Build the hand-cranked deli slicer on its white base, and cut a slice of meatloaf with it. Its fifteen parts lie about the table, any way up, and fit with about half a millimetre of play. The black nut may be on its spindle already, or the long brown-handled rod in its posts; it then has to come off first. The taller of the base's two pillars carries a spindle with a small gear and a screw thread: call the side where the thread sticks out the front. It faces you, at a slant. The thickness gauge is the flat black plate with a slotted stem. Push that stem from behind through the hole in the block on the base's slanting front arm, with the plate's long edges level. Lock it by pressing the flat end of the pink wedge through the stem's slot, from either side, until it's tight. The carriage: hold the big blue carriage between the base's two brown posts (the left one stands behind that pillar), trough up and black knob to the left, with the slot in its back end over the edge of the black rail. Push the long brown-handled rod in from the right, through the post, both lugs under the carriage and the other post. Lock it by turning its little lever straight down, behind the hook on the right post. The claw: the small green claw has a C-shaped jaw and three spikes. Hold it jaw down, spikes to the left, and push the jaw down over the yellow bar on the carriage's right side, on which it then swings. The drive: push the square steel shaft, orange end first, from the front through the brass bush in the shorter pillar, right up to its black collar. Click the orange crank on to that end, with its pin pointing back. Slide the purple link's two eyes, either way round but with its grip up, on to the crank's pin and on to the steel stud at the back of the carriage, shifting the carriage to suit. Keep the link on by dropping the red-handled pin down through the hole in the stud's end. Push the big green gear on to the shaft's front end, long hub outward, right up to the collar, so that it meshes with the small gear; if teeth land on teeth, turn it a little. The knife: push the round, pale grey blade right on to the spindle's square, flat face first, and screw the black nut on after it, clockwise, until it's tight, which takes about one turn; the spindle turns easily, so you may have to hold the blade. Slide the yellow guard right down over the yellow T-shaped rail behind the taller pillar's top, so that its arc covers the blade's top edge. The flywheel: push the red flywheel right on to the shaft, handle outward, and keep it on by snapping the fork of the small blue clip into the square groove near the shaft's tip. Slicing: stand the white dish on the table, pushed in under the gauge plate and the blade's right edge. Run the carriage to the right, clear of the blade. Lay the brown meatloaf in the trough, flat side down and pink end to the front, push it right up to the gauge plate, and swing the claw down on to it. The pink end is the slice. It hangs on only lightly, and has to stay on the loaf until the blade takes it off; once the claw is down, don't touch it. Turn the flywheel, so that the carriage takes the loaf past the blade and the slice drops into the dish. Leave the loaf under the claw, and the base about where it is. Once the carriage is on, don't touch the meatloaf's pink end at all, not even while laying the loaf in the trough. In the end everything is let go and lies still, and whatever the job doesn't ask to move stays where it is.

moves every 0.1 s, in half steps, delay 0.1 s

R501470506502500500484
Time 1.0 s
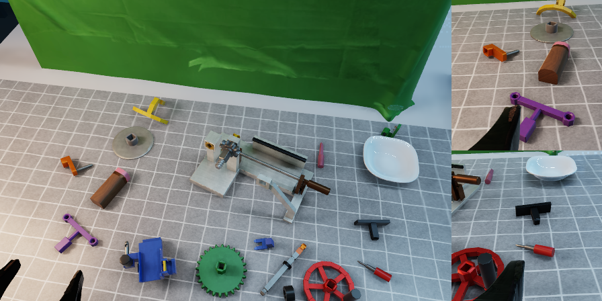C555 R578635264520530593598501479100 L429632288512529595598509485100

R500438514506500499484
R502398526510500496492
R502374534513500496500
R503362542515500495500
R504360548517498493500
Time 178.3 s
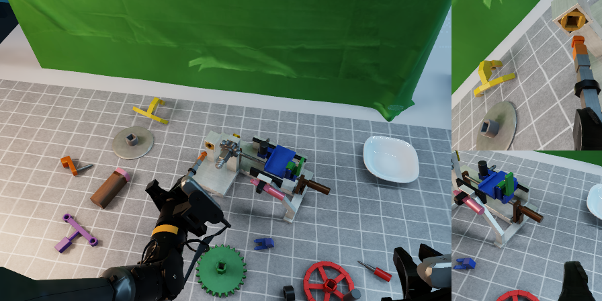C555 R563604286497551586599491509024 L481642335509536593562571467010

L505488503
L505488503
L505488503
L505488503
L505490503
L505488503
L505490503
L505490503
L505490503
L504490501
L504490501
L504490501
L504490501
L504490501
L504490501
L504490501
L502492502
L502494502
L500494500
L500494500
L503494506
L508492513
L509492517
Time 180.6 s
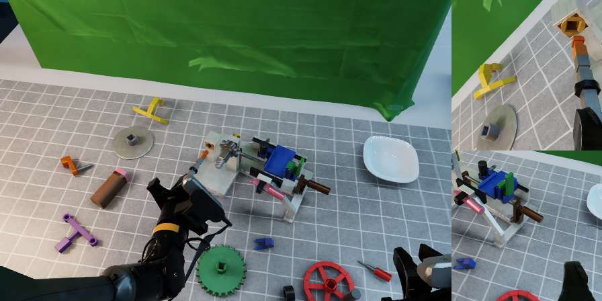C555 R563604286497551586599491509024 L483641336509536593562571467010

L506496511
L501502506
L498506502
L498506502
L498506502
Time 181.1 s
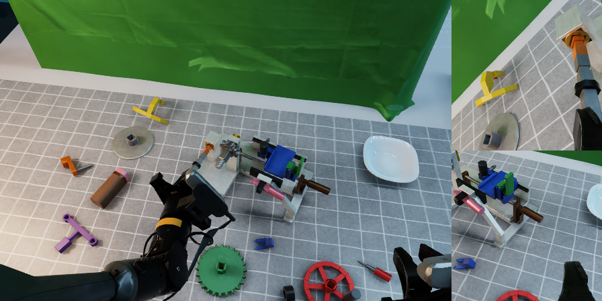C555 R563604286497551586599491509024 L483640338510535593563571467010

L498506500
L496506501
L496506501
L496506501
L496506501
L496506501
L498506500
L498504500
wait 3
L503502506
L506504509
L506502511
L508500513
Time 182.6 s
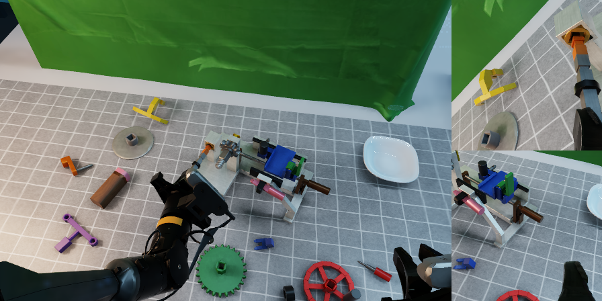C555 R563604286497551586599491509024 L484641339509536593563570467010

L509498515
L507500515
L507500515
L509500515
L509500515
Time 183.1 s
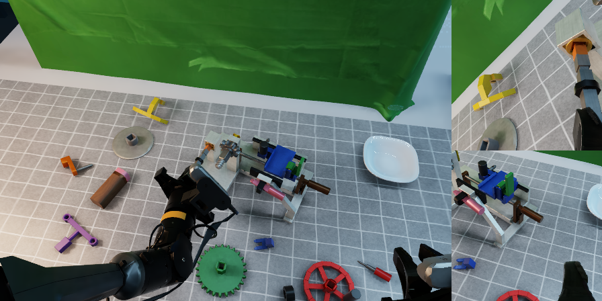C555 R563604286497551586599491509024 L485641341509536593563570467010

L507500515
L507500517
L507500515
L507500515
L509500517
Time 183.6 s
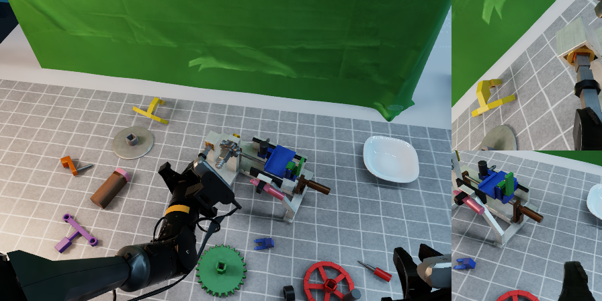C555 R563604286497551586599491509024 L487641344509536593563570467010

L507500515
L509500517
L509500517
L507500515
L507500515
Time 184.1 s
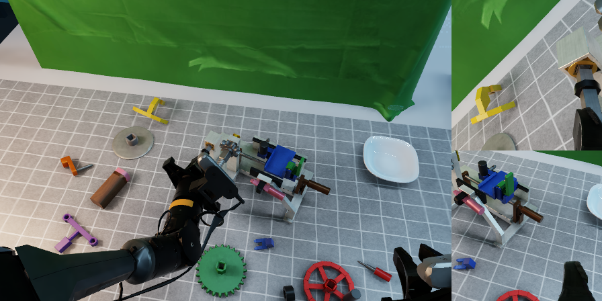C555 R563604286497551586599491509024 L488641347509535593562571467010

L509500515
L509500515
L509498515
L509500517
L509500515
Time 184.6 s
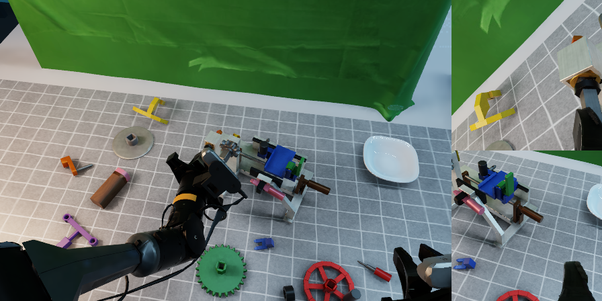C555 R563604286497551586599491509024 L490641350509535593562571467010

L506500509
L500500500
hold
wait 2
L500500502500500500527
L500500502500500500527
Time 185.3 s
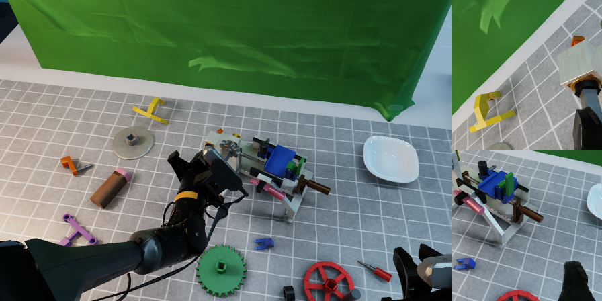C555 R563604286497551586599491509024 L490641350509536593562571467015

L500500502500500500520
L502502500
L499490470
L496478440
L477448417
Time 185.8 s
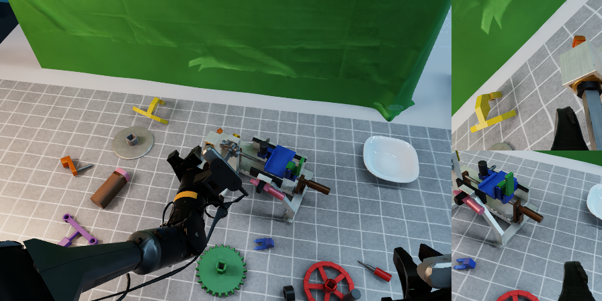C555 R563604286497551586599491509024 L490639347510535593562571467035

L462424409
L469410424497504484500
L484408442497510470500
L526434477487522449500
L562460507478532435500
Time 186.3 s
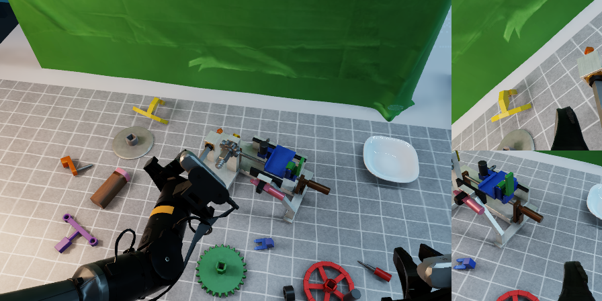C555 R563604286497551586599491509024 L486622335516533593569564465035

L569488523466532435500
L563494526459530438500
L536514522451520452500
L513534518443512463500
L476552516435500477500
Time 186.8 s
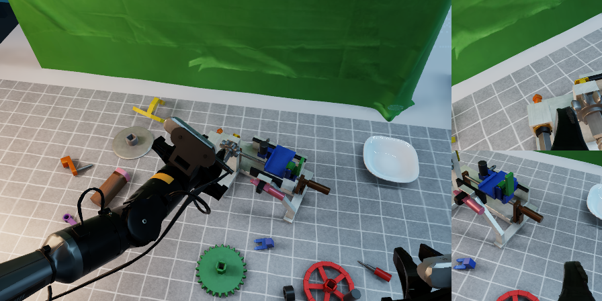C555 R563604286497551586599491509024 L496618340546540579579522443035

L462554513438494482500
L459546509450490492500
L434548507451476500500
L403554513446464507500
L374556514445454512500
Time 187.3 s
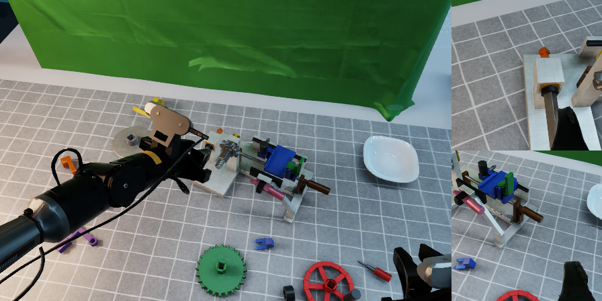C555 R563604286497551586599491509024 L486626344545562564585493447035

L364552512447448513500
L361542504456444516500
L358534500462442517500
L355524497469438518500
L355518495473436519500
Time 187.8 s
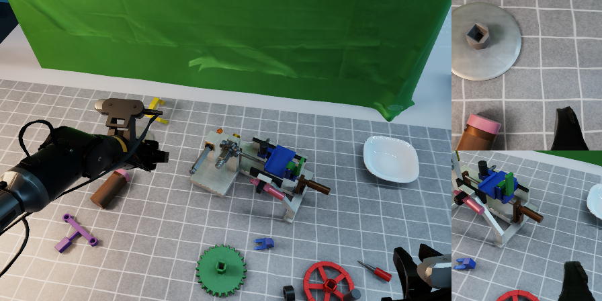C555 R563604286497551586599491509024 L456634347512585552599493489035

L354508489477436520500
L353500485481434522500
L355494483486434523500
L355492483490432524500
L367510505494438523500
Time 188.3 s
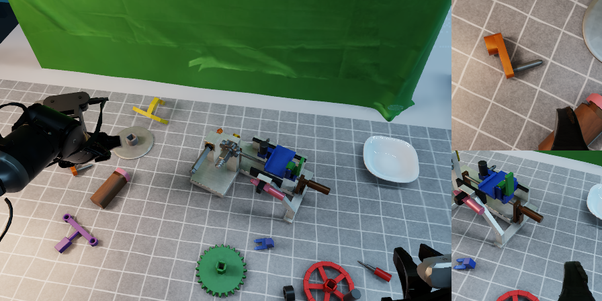C555 R563604286497551586599491509024 L429633346481589542595506529035

L379528527496444523500
L419554551496464515500
L456570561497480509500
L478568550498492502500
L485560539
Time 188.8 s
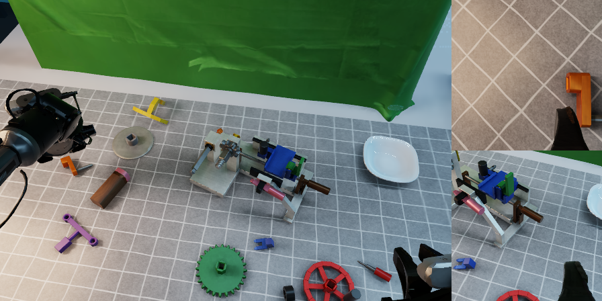C555 R563604286497551586599491509024 L411642353460586531582518555035

L490534524
L494514513
L499504504
L500500502
hold
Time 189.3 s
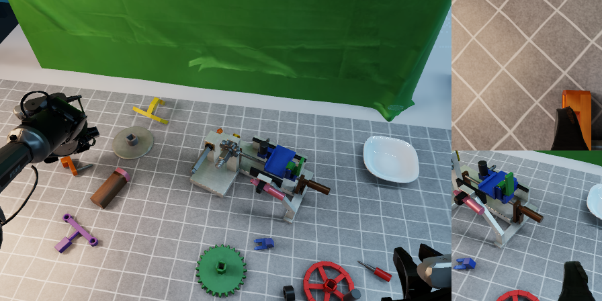C555 R563604286497551586599491509024 L409648357460587531581517556035

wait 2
L488522510
L468562526501498504500
L458580530
L469560520
L485528509
L496506503
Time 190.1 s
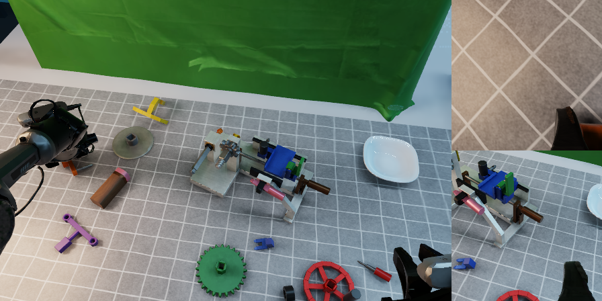C555 R563604286497551586599491509024 L404658361459586531580519556035

hold
hold
hold
L500502500500500500465
L502502500500500500465
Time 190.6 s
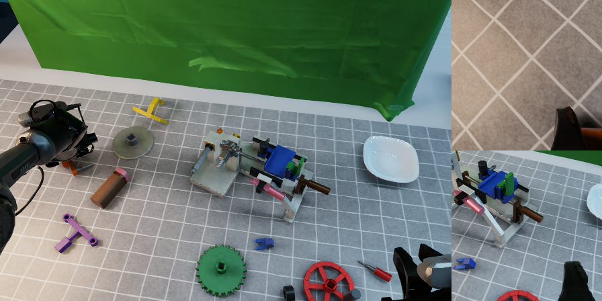C555 R563604286497551586599491509024 L404658361459586531580518556021

L502502498500500500479
L500502498500500500480
L502502498500500500480
L502502498498500500480
L499502496
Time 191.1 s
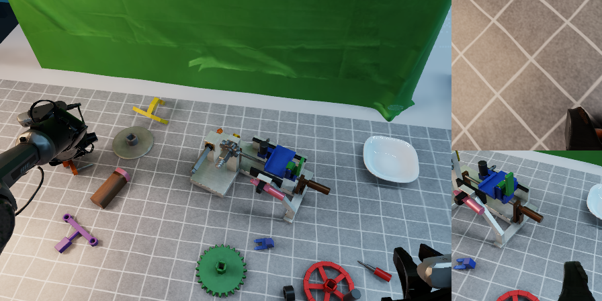C555 R563604286497551586599491509024 L404658362459585532580518557020

L501502496
L501502496
L499502496
L500502498
L501502496
L501502496
hold
L499502496
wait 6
R473492509493502517500 L508472499500500498490
R446484517487502533500 L516442499501502496490
R411474524479504552500 L562438495505504485490
R391474529472506560500 L604440490510506474490
R378478523464508561500 L637452484512508465490
R373482518460510562500 L648464476510510464490
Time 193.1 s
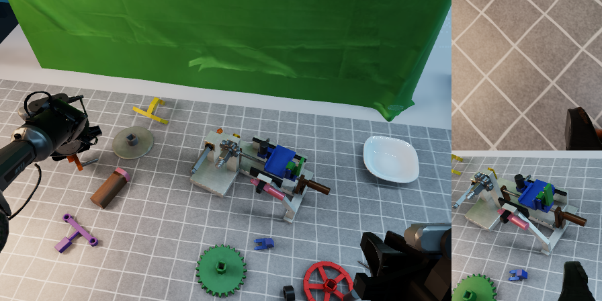C555 R546598290481558579597524506024 L416649360468588534583509555020

R371488508457512556500 L646468466508510462490
R370492500454512553500 L644468465508510462490
R381494492457512544500 L641464461509510460490
R392496488460510537500 L641462457509510458490
R422508495472508523500 L638458452507510458490
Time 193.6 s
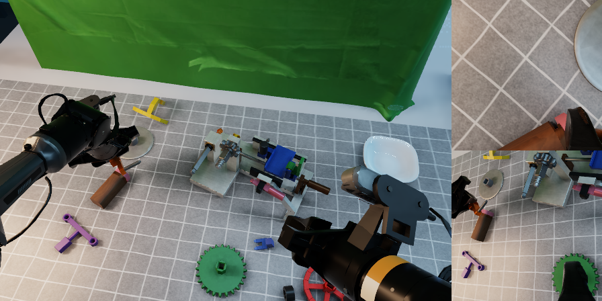C555 R523597292466568565584553489024 L441645353490592538586489550020

R446518505480506514500 L637456448507510458490
R471518507489502506500 L634454442505510459490
R485508505 L631452437505510459490
R490498504 L626450431503508457490
R492496503 L621448426501508457490
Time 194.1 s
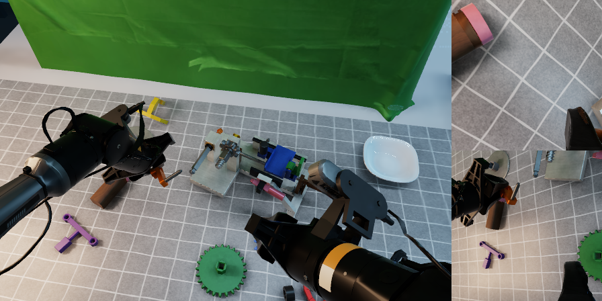C555 R515599292462572557578558479024 L469637339519590538583464543020

R492496503 L616446421498508456490
R492496503 L613444417496508456490
R495496505 L607440412496508456490
R495496505 L604438409494508456490
R495496505 L592438409493506459490
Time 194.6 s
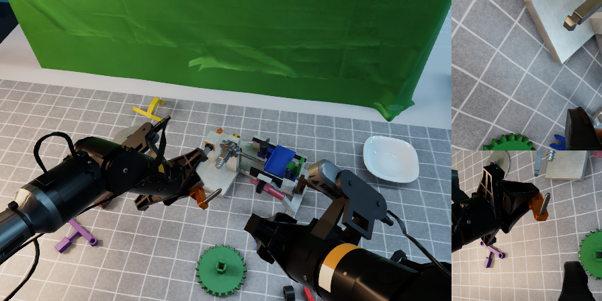C555 R515599292462572557578558479024 L491628322545583532574445539020

R492496503 L580440413493506461490
R492496503 L563450428494504467490
R494496503 L549456443495502470490
R494496503 L531470468497500480490
R494496503 L518480487500498488490
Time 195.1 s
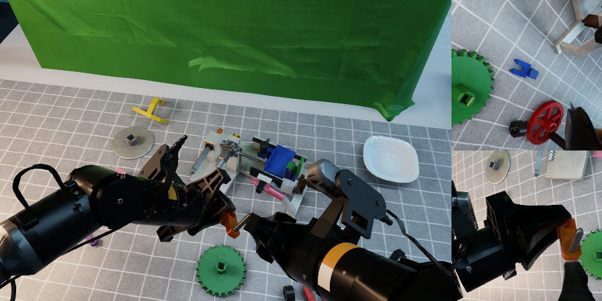C555 R514600292462572557578558479024 L502620307561575526564434539020

R494496503 L510486496501498494490
R496496503 L506486499501498494490
L504486501501498494490
L504486501503498493490
L504488499503498495490
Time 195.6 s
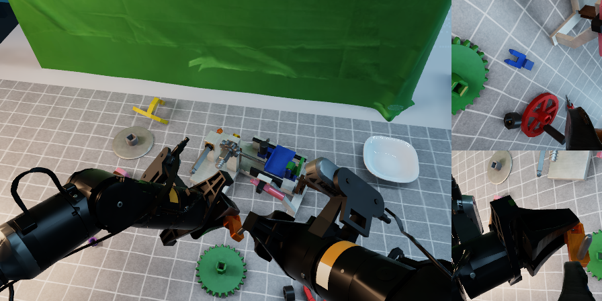C555 R514599292461572558578559479024 L503620307562574525564434540020

L504488499
L504488501503498495490
L504488501503498495490
L504488501503498495490
L504488501503498495490
L504488501503498495490
L504490501
L502492502
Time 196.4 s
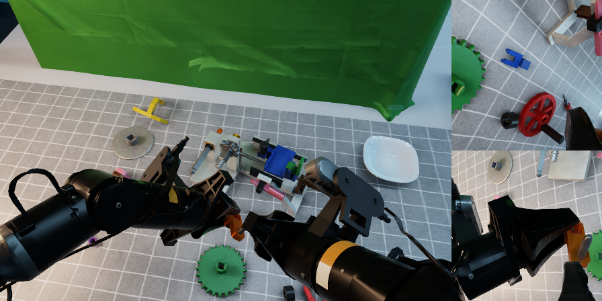C555 R514599292461572558578559479024 L503619307563573527562432539020

hold
hold
hold
R491518516
R473554545502500502500
R469570556
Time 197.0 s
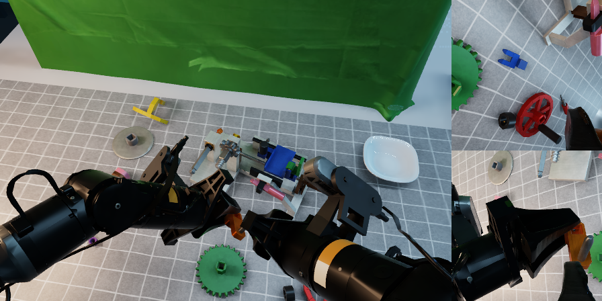C555 R513600294461571558578559480024 L503618307563573527562432539021

R480558538
R497534517
R505512503
R506508501
R508510499
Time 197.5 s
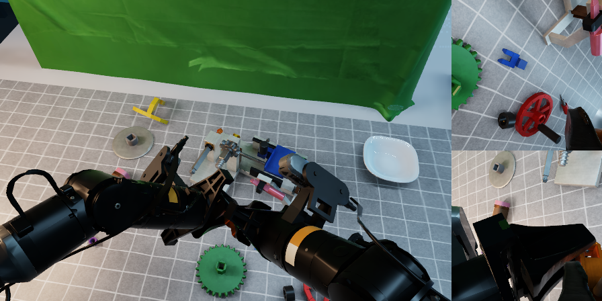C555 R509607300460570559578560482024 L503618307563573527562432539021

R508510499
R508510499
R506510499
R506510499
R506508497
R506508497
R506508497
R504506497
R504504499
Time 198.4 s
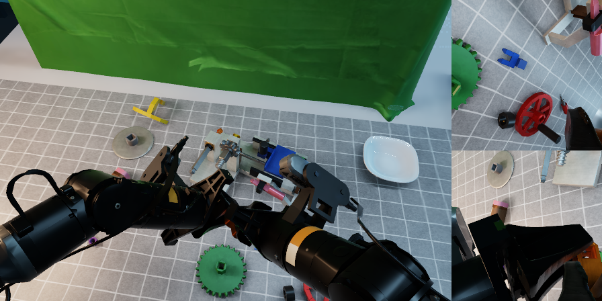C555 R509608300460571559578559482024 L503618307563573527562432539021

R504504499
R504506497
R504504499
R504504499
R504504497
R504504497
R504506499
R504504497
R504504497
R504504499
R504504499
R504504497
R504504497500500500476
R504504499500500500476
R504504497498500500490
R502502498500500500494
R502502498500500500494
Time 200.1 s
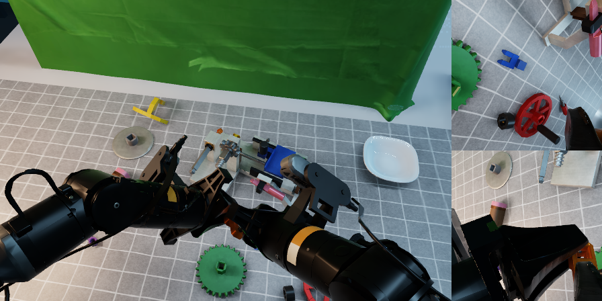C555 R509608300461571559579559481008 L503618307563573527562432540021

R502502498500500500494
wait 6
L500502500500500500515
R498500500 L500500500500500500515
L500500500500500500513
hold
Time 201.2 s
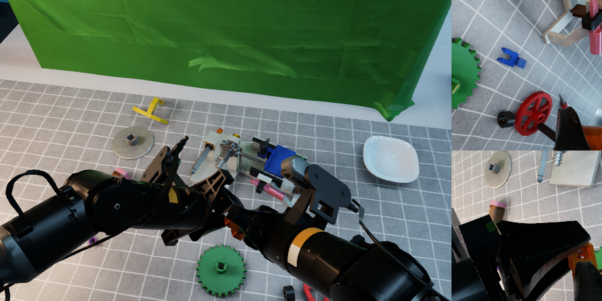C555 R510608300461571559579559481008 L504618307563573527562432539034

L477478494
L455456486
L442448471521518515500
L439454466541536527500
L439466466559550538500
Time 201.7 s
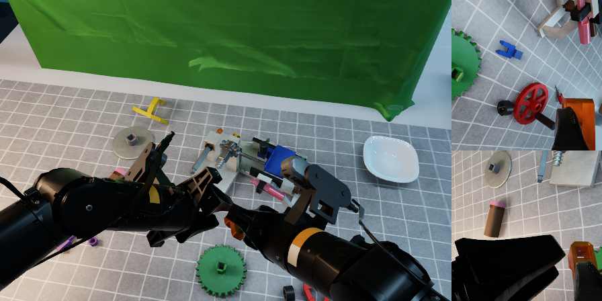C555 R510609300461571558579559481008 L498609303563572529566431529034

L440476468565556546500
R492500503490506510494 L440486470565556549500
R485504505481510520494 L438492472566556551500
R475508506469516534494 L442494482566554551500
R471510507461520541494 L445496489566554553500
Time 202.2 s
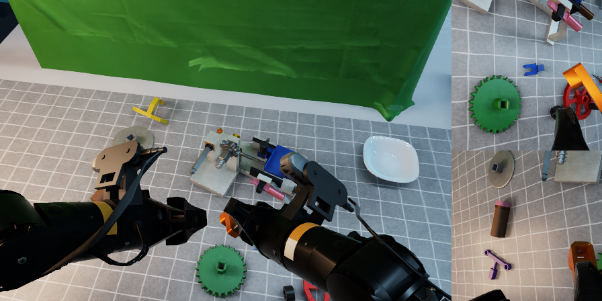C555 R507609301457571555572564473008 L488602297557572539582451471034

R466504514456522548494 L455500500567552555500
R464496516452524551494 L461502507567552555500
R467490520456522550494 L473502517567550555500
R469486520462520547494 L482500523566550553500
R475484521467516542494 L494498525568552553500
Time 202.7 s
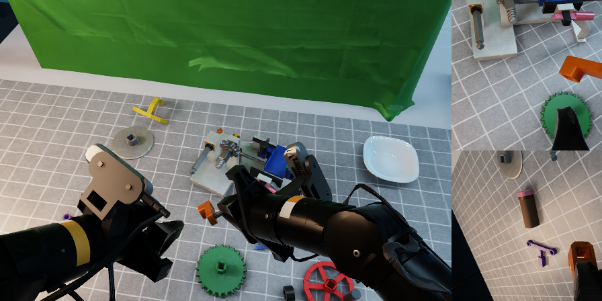C555 R500608306441568544541572444008 L482600297549570552572502430034

R479482520472514537494 L501498526568552553500
R485482517475510533494 L506498523564550550500
R486482515479508528494 L510498521559546549500
R491488506485504519494 L511498516550540542500
R496494499492502510494 L513498514545536539500
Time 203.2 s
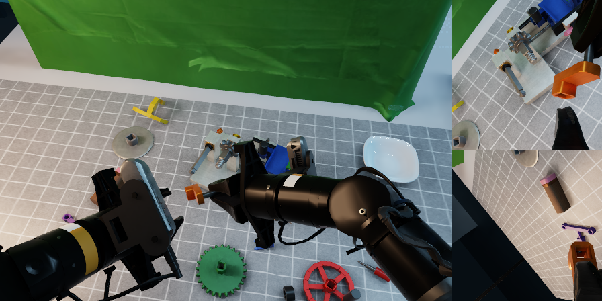C555 R497605310431561540520569430008 L483598301548561563537551422034

R499498494495500505494 L515508518533526529500
R499500494 L518518523526520522500
R501500494 L514522520515510516500
R501500494 L506520513508506511500
R501502494 L500516510503502508500
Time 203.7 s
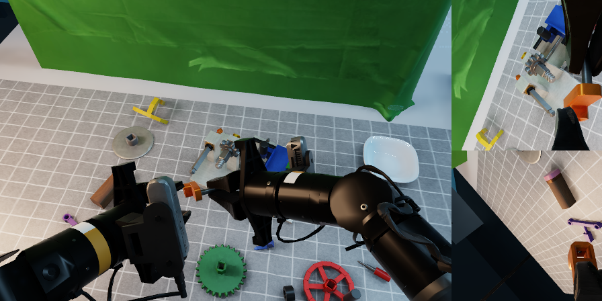C555 R497604310431560540519569430008 L486598303549556566520567428034

R501502494 L499514506
R501500494 L499516506
R501500494 L499516506
R501502494 L497516507
R501502494 L497516507
R501502494 L499516506
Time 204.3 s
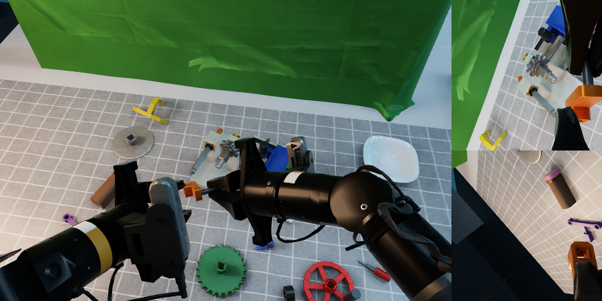C555 R497604310431560540519569430008 L486598303550556566519567429034

R501502494 L499516504
R501502494 L499516504
R501502494 L497516507
R501502494 L497516507
R499502496 L497516507
L499516506
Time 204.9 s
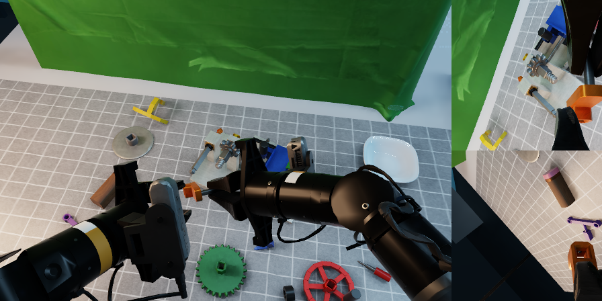C555 R497604310430560539518568429008 L486598303550556566519567429034

L499516506
L499516504
L499516506
L497516507
L497516507
L497516507
L499516504
L499516504
L499516506
L497516507
L497516507
L497516507
L499516506
L499516506
L499516506
L499516506
L499516506
L499516506
L497516507
L497516507
L499514504
L499512504
L499512504
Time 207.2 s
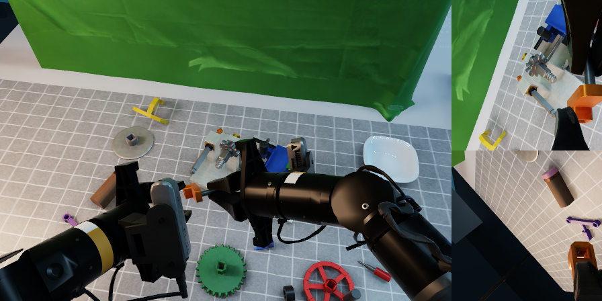C555 R497605310430560539519568429008 L486599303549557566519567429034

L499512504
L499510504
L499510504
L497510505
L499510504
L499510504
L499510504
L499510504
L499510504
L499510504
L497510505
L497510505
L497510505
L499510504
L499510504
L499508504
L499506504
L499506504
L510520521
L531546549500502502500
L539560560
L528544544
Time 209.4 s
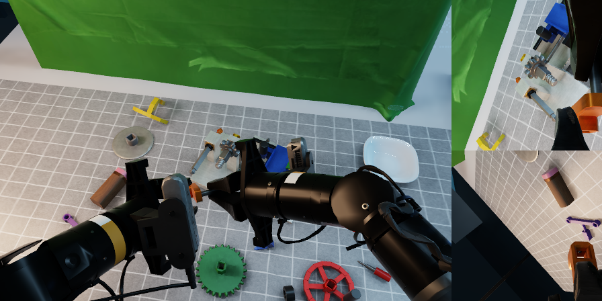C555 R497605310430560539519568429008 L490605309549557566518567428034

L512522520
L501506508
L499502504
L499504504
L499504504
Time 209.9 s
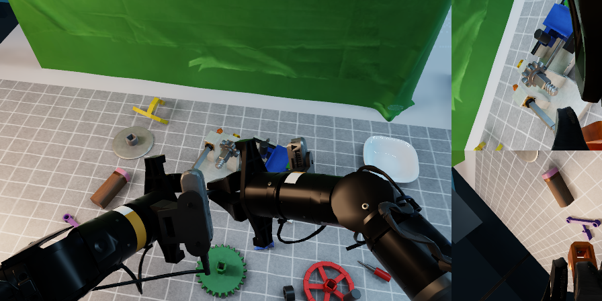C555 R497605310430560539519568429008 L492607311550557565517567428034

L499504504
L499504504
L498504502
L498504502
L499504504
L499504504
L498504502
L498504502
L498504502
L498504502
L498504502
L498504502
L498504502
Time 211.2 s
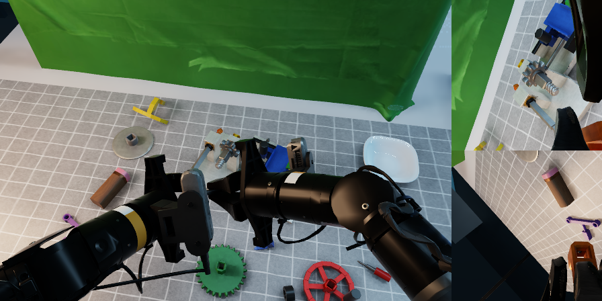C555 R497605310430560539519568429008 L492607311549557566517568428034

hold
hold
hold
L498502500500500500465
L500502500500500500465
L500500500500500500479
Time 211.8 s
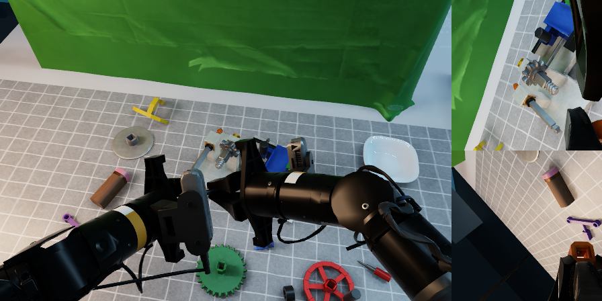C555 R497605310430560539518568429008 L492607311549557566517568428020

L498500500500500500481
L500500500500500500481
L500500502502500500481
L498500502
L500498500
L500498500
hold
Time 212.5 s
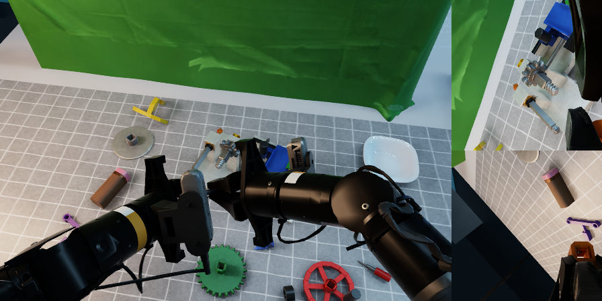C555 R497605310430560539519568429008 L492607311550557566517568428020

R500500500500500500514
R500500500500500500514 L500500500
R500500500500500500511
hold
R522482488
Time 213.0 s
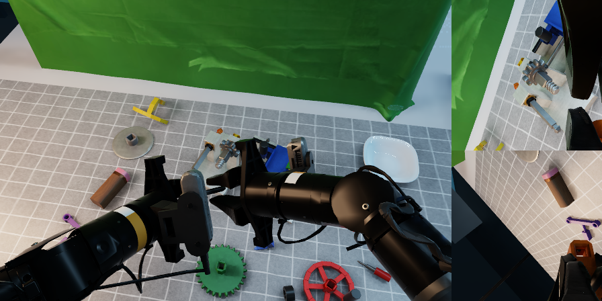C555 R497605310430560539519568429021 L492608311549557566517568429020

R543464476
R582470467521496480500
R610486469539492459500
R623508474554488438500
R626518478561486429500
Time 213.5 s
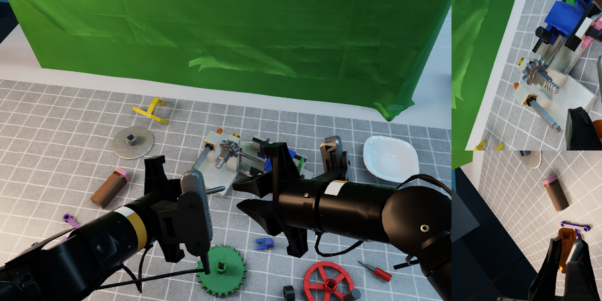C555 R509599304435562545527574438021 L492608311549557566517568429020

R624520478560484425500 L506498511488492488490
R625518482562484422500 L510496521478482477490
R623512483559482421500 L518492533465472463490
R621508481557482417500 L522486543458466455490
R616506478552482416500 L525484552450460446490
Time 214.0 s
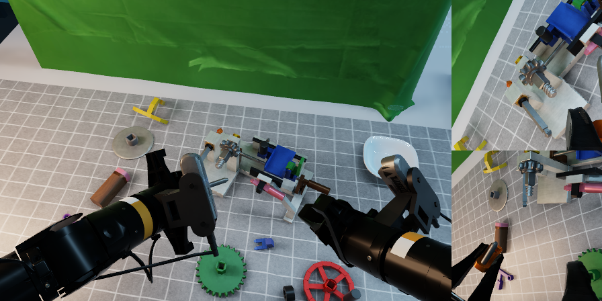C555 R535602296463566565574564477021 L494608316550559563535553423020

R613504474550480414500 L526484556447456440490
R603502474546480415500 L527482560444454435490
R595500473542482417500 L525480565444454433490
R579500478534484427500 L524476569445458430490
R566498482529486436500 L525470571447458430490
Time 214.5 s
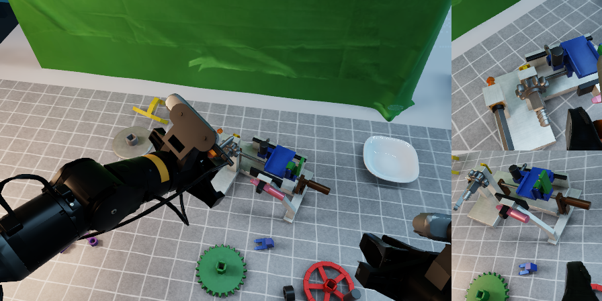C555 R555604289487559579598519502021 L499606330556559558572501430020

R551496487523490447500 L521464575449460428490
R541496491519492456500 L520460578450462425490
R528494499513494471500 L512456583452464423490
R515492504509496484500 L509450586454466423490
R505492507507498493500 L502446591456468420490
